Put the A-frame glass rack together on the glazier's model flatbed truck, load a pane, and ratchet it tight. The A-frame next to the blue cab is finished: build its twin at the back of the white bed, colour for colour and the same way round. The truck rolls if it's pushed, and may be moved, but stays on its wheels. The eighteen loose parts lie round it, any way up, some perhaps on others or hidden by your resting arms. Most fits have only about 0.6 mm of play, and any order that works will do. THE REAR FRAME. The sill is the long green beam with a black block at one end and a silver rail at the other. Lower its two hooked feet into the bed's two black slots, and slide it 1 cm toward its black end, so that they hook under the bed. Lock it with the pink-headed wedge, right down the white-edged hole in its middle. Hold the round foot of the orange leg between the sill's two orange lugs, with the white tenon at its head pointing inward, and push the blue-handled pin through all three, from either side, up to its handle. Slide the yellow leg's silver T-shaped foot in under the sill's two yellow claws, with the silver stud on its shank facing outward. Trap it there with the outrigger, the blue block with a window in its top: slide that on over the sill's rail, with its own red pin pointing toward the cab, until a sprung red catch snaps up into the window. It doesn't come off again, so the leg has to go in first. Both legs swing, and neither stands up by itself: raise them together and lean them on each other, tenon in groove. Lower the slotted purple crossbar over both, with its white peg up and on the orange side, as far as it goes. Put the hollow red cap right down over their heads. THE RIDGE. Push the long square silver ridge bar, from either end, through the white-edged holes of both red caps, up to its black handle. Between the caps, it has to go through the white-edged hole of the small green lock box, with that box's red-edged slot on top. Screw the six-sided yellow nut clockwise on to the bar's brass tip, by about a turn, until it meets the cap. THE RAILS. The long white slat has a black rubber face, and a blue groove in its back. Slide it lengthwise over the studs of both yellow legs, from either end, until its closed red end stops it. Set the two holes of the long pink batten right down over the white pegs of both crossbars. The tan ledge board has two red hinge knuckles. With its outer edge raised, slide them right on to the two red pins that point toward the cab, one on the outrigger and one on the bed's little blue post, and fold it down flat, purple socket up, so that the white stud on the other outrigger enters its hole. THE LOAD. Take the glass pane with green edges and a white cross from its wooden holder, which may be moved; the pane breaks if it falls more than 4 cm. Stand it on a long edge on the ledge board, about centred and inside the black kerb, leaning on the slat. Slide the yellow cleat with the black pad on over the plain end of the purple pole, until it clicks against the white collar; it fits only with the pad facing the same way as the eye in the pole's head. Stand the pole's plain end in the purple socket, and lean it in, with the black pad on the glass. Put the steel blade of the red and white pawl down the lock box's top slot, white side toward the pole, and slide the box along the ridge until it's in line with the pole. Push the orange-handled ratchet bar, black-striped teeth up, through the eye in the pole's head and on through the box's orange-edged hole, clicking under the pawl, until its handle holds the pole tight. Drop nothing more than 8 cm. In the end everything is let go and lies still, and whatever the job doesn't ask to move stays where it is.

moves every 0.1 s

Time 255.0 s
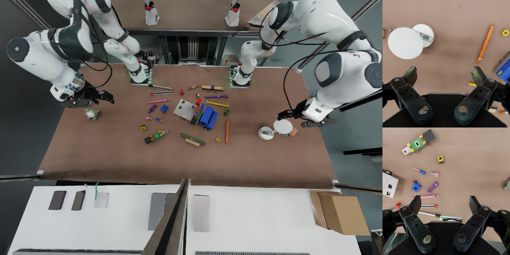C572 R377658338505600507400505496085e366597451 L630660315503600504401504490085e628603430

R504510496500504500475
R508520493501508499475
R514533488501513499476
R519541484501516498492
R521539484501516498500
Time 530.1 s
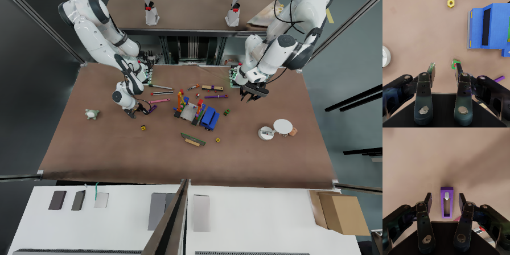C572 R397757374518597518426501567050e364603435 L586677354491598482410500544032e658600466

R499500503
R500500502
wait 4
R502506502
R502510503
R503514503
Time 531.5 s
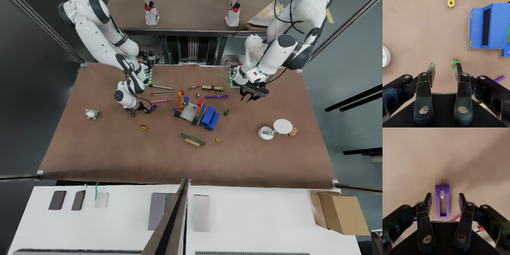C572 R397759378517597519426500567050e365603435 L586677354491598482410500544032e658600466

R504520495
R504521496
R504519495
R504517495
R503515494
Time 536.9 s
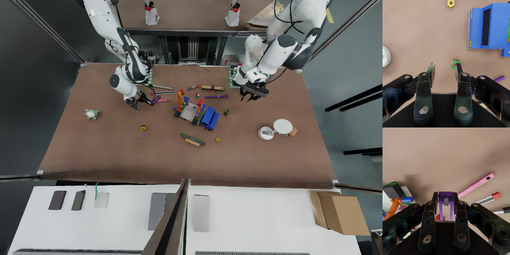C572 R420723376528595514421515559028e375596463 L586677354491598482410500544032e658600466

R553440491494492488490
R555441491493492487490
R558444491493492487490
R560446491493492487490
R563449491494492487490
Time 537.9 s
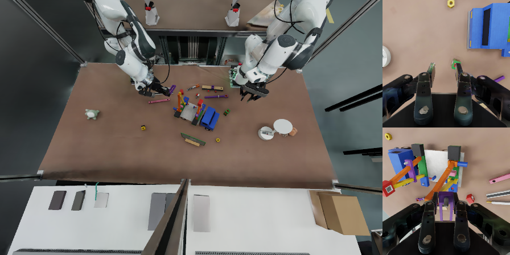C572 R458689374544590504417539541028e378596474 L586677354491598482410500544032e658600466

R539483487498497491490
R531489486500499492490
R528497485501499493490
R527502485501500493490
R526505485502500494490
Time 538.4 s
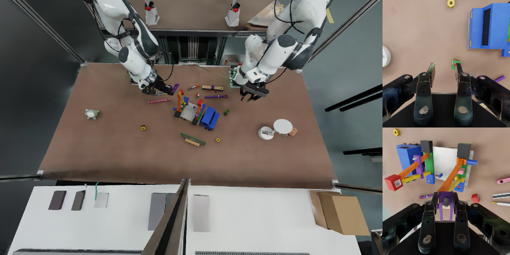C572 R464686373546589503417542537028e378596473 L586677354491598482410500544032e658600466

R524504486502501494490
R521504486502501494490
R518505486502501494490
R516506487501501495490
R516506487501501495490
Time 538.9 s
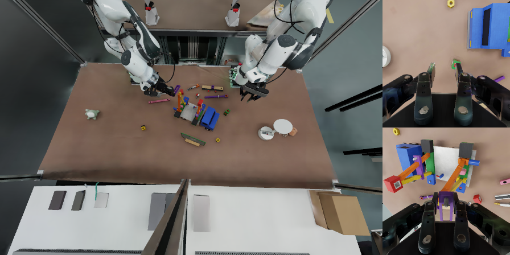C572 R466689373547588503418542538028e378596470 L586677354491598482410500544032e658600466

R515505488501500495490
R514503489501500495490
R513502489501500495490
R513501489501500495490
R513500489501500495490
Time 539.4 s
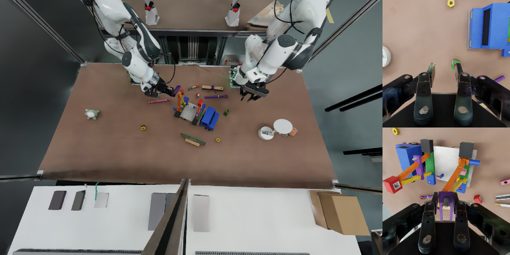C572 R466690372547588504418542538028e378596469 L586677354491598482410500544032e658600466

R513500489501500495490
R513500490501500495490
R510499492501500496490
R507499494
R503499497
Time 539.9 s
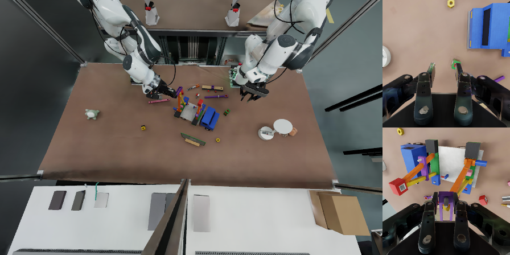C572 R470690370551586504420545540028e378596465 L586677354491598482410500544032e658600466

hold
R498498500
R497499501
R496499501
R496499501
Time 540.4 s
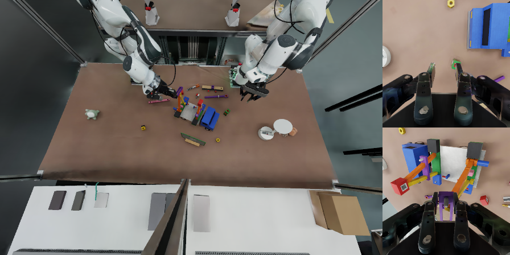C572 R470690369551586505420546539028e378596464 L586677354491598482410500544032e658600466

R496499501
R497499502
R497499502
R497499503
R497499502
R497499502
R497500502
R497501503
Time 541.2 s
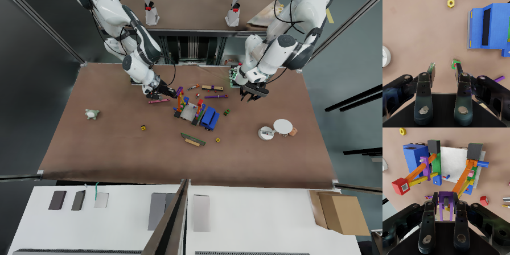C572 R470689369551586504420546539028e378596464 L586677354491598482410500544032e658600466

R497502503
R498502503
R498502502
hold
hold
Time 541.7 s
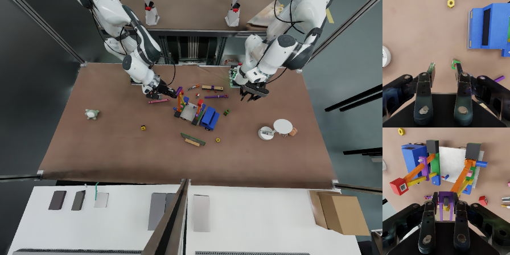C572 R469690370551586504420545539028e378596465 L586677354491598482410500544032e658600466

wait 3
R501501500
R501503500
R501505500
R501506500
R502507499
R503507498
R503506498
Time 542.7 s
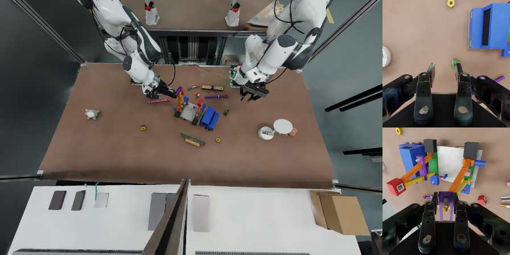C572 R469691371550586505420545539028e378596465 L586677354491598482410500544032e658600466

R504505497
R504504496
R504503496
R504503495
R504503496
R504503496
R503503497
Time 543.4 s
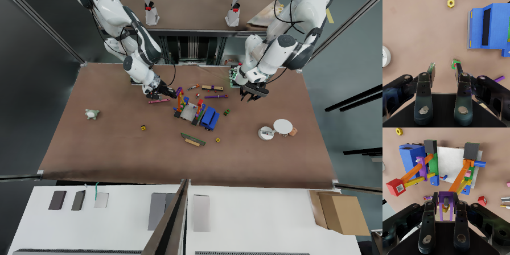C572 R469692370550586504420545539028e378596465 L586677354491598482410500544032e658600466

R503503497
R503502498
R503502498
R503501499
R503500499
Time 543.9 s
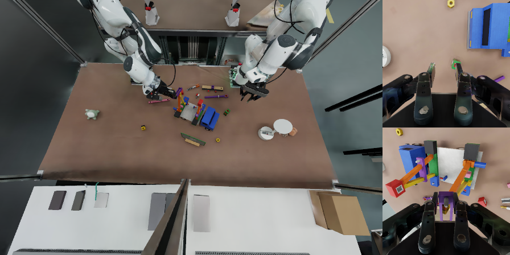C572 R469693370550586504420545539028e378596464 L586677354491598482410500544032e658600466

R503499499
R503498499
R503497499
R502497499
R502498499
hold
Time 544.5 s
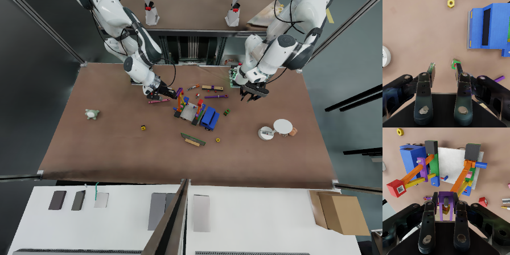C572 R469693370551586504420546539028e378596464 L586677354491598482410500544032e658600466

hold
hold
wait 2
R500500500
R501500500
R502500499500500502490
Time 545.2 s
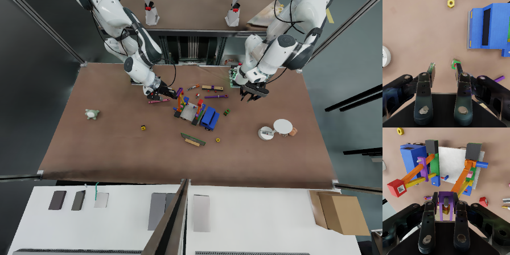C572 R470693370551586504420546539028e378596463 L586677354491598482410500544032e658600466

R503500498
R503501498501501503490
R503502497501501504490
R501503497503501508490
R501503497504501511490
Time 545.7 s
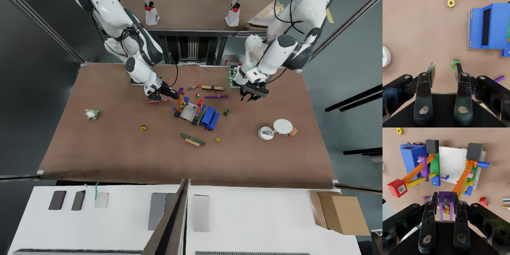C572 R472692369549587505418543538028e378596461 L586677354491598482410500544032e658600466

R501502498505501512490
R501501498506501512490
R500501498506501513490
R500501498507502513490
R500501498506502513490
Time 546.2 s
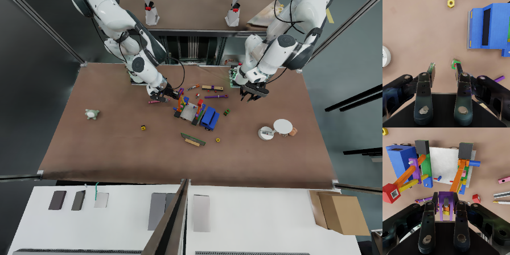C572 R472693369536593511413529540028e378598453 L586677354491598482410500544032e658600466

R500501498506502512490
R500501498506501512490
R499501498505501512490
R499501497505502513490
R499501497505502513490
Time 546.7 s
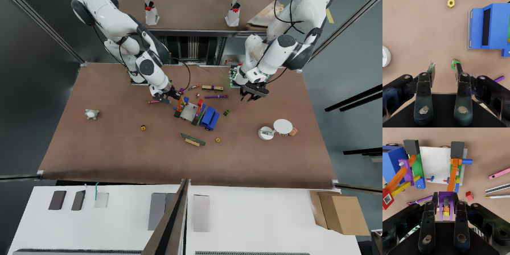C572 R473693369524595517410515542028e378601445 L586677354491598482410500544032e658600466

R499501497504502512490
R498502496504502511490
R497503496503502510490
R496504496503502510490
R495502496501502509490
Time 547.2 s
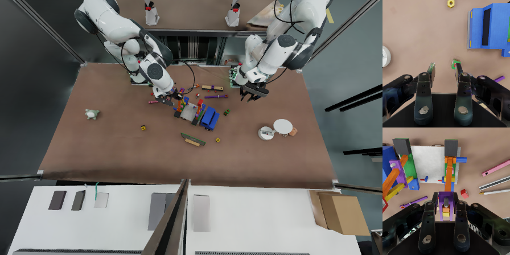C572 R473695370516596523409505542028e380604437 L586677354491598482410500544032e658600466

R495500495500502507490
R495499495499502505490
R494498496499502505490
R493498496498502505490
R495498497498502504490
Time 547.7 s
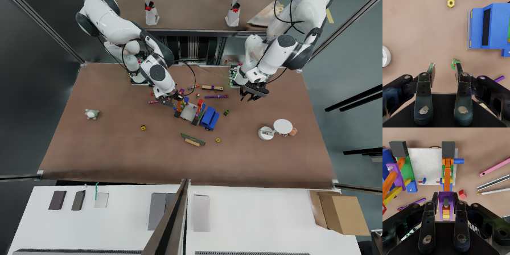C572 R473695369512596523410501543028e380605435 L586677354491598482410500544032e658600466

R498498498
hold
hold
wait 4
R499509501
R499519501
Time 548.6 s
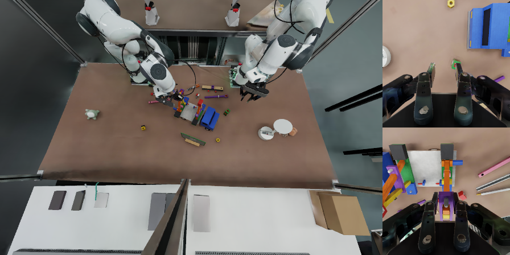C572 R472695368511597522410500544028e381605435 L586677354491598482410500544032e658600466

R499528501
R500535501
R500538501
R500538502
R500537502
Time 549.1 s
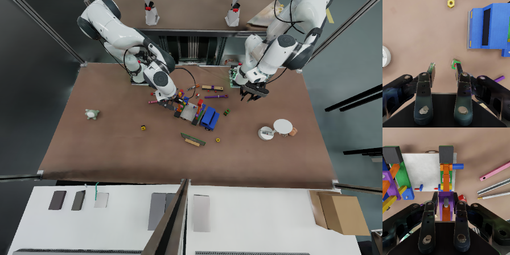C572 R472706368510597523410499544028e381607432 L586677354491598482410500544032e658600466

R499536502
R499535502
R499535502
R499535501
R499533501
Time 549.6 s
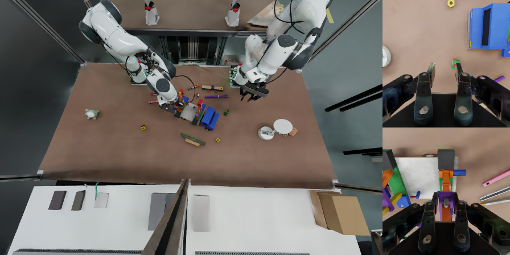C572 R472717368510597523410499543028e382610428 L586677354491598482410500544032e658600466

R499526502
R499522502
R499519502
R499517501
R499516501
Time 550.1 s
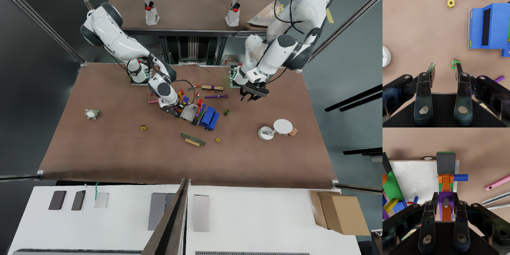C572 R472724368510597524410499543028e383612426 L586677354491598482410500544032e658600466

R499515502
R499513502
R499512502
R499511502
R498511502
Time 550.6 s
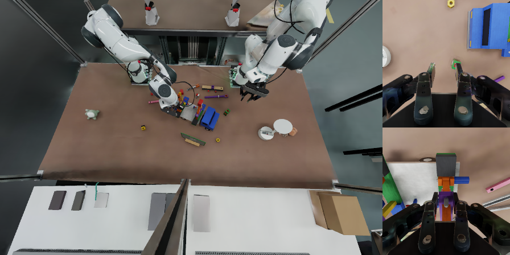C572 R472727368510597524410499543028e383612424 L586677354491598482410500544032e658600466

R498509502
R498508502
R498506502
R499505502
R499505502
R499505502
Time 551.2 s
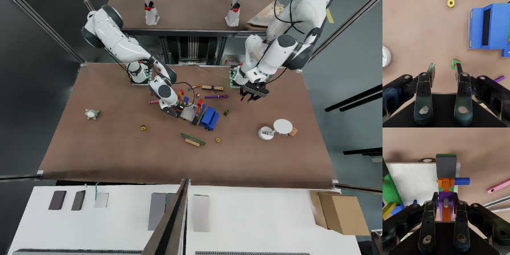C572 R472728368510597524410499543028e383613424 L586677354491598482410500544032e658600466

R498505502
R498504502
R497504503
R498503502
R498502502500500500490
R498502502
R498502502
R498502502
R498502502
R498502502500500500516
R498502502500500500516
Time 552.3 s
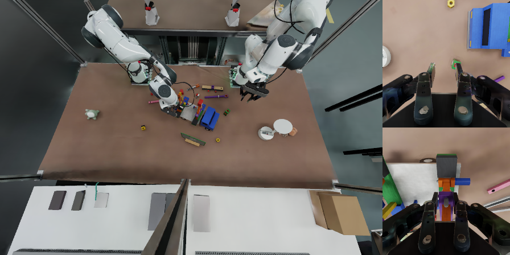C572 R472728368511597523410499543027e383613424 L586677354491598482410500544032e658600466

R498502502500500500516
R498502502500500500509
hold
R499498499
R499497499
R499497499
R499497499
R499497499
R499497499
R499497499
R499497499
R500497499
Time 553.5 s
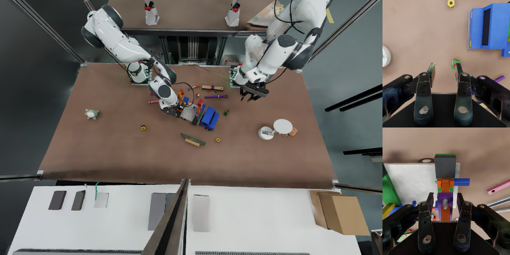C572 R471730369511597523410499543043e383613424 L586677354491598482410500544032e658600466

R500497500
R500498500
hold
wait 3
R499489499
R498478496
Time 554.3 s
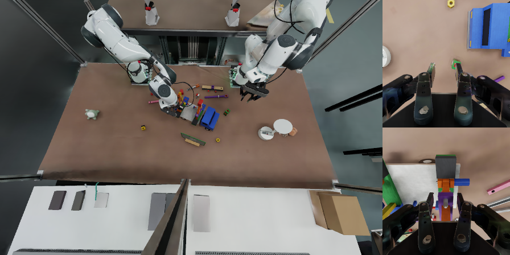C572 R471728368511597522410500544043e383612425 L586677354491598482410500544032e658600466

R497459495500499500500
R497444496500497500500
R499431501499495499507
R500425505499492498507
R501423509498491498506
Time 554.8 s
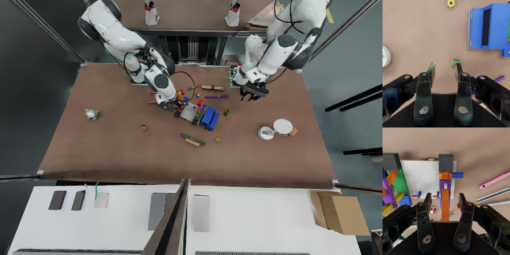C572 R470707366508598519408500540050e382607432 L586677354491598482410500544032e658600466

R501424510498490497500
R502426513499490497500
R502428515499490497500
R503436528499490497500
R504443540499490497500
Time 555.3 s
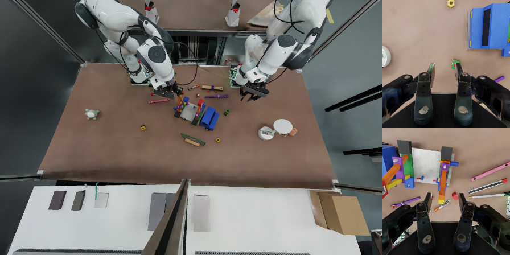C572 R471680371507599515405502530050e381601444 L586677354491598482410500544032e658600466

R504462549499490498500
R502477552499491499500
R500490552499492499500
R497500552499493499500
R496504552499493499500
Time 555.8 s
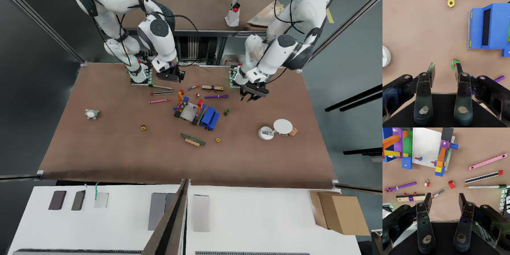C572 R473670389505599514402502521050e380597459 L586677354491598482410500544032e658600466

R497504551498493499500
R497503536498495498500
R499503536497495498500
R501503537497494497500
R503503543498493497500
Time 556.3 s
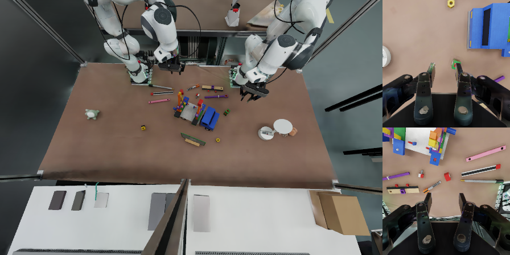C572 R473671405503599513401501515050e380596473 L586677354491598482410500544032e658600466

R502503533498495497500
R502506534497495497500
R502509536497494497500
R503513541497493497500
R502523539497493497500
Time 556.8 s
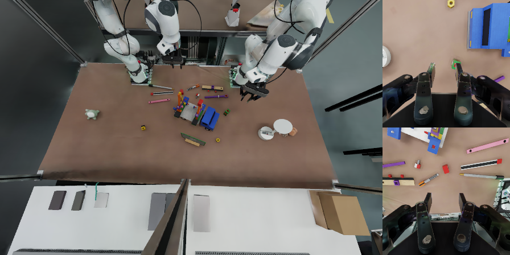C572 R474673419501599511400500508050e378596484 L586677354491598482410500544032e658600466

R502532535497493496500
R500538529497493496500
R499543519497493497500
R499546512497493497500
R501547508498493497500
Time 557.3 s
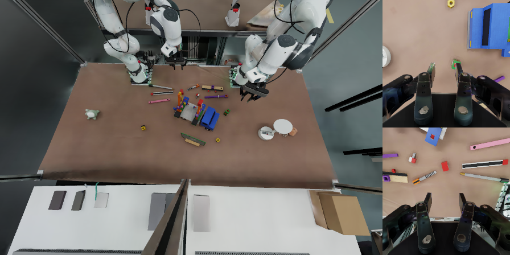C572 R474688428500600507400500501050e377597491 L586677354491598482410500544032e658600466

R501533505499495497500e497499498
R503534504499495497500
R505537503499494497500
R506544503499492497500
R506536503501493498500
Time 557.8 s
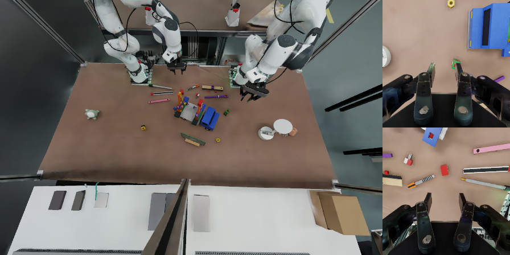C572 R473701429501600503400501497050e377597490 L586677354491598482410500544032e658600466

R506539503501492499500
R507542502500492499500
R508548502500491499500
R507539503501493499500
R507537502502494499500
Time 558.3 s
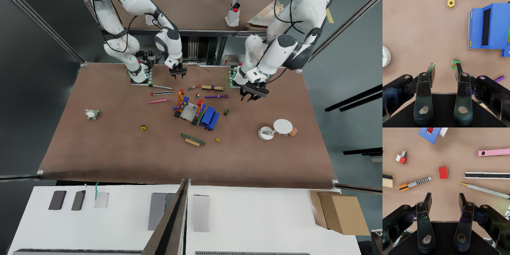C572 R472715431500600502401500489050e380597484 L586677354491598482410500544032e658600466

R508535500501495499500
R508537500500495499500
R508541502501495499500
R509538504501496499500
R510534505502497498500
